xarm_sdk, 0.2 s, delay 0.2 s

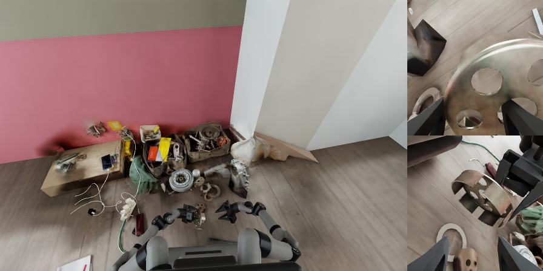R 333 -108 227, -14 90 -41, 60 40 69, 43. L 363 18 193, 9 -89 -45, -86 15 -48, 47. Camera -98 11 1354, 71 -5 -71, -7 -100 0
right.set_servo_cartesian([333.5, -108.3, 227.3, 120.8, -36.8, 168.9])
right.set_gripper_position(409)
left.set_servo_cartesian([363.4, 17.6, 192.7, -133.0, -48.9, -139.0])
left.set_gripper_position(442)

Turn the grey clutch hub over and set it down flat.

right.set_servo_cartesian([329.3, -91.6, 215.5, 103.7, -44.9, 173.8])
right.set_gripper_position(318)
left.set_servo_cartesian([380.7, 2.0, 234.1, -107.5, -52.0, -163.7])
left.set_gripper_position(281)
